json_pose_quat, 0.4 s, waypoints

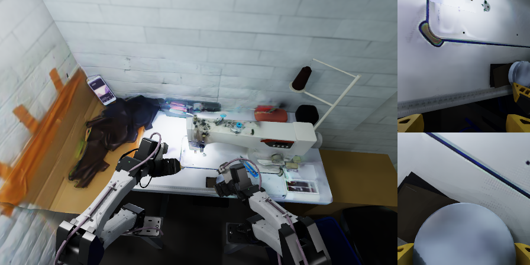R 211 -123 32, 47 33 -82, 58 -82 0, 66. L 208 115 147, 35 -48 -81, 2 -86 52, 59. Camera -148 -4 962, 56 2 -83, 7 -100 3
{"right": {"position": [0.211, -0.123, 0.032], "rotation": [0.091, -0.909, -0.288, -0.287], "gripper": 0.066}, "left": {"position": [0.208, 0.115, 0.147], "rotation": [0.262, 0.948, 0.059, 0.170], "gripper": 0.059}}

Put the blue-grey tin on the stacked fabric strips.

{"right": {"position": [0.214, -0.122, 0.050], "rotation": [0.091, -0.908, -0.288, -0.291], "gripper": 0.090}, "left": {"gripper": 0.060}}
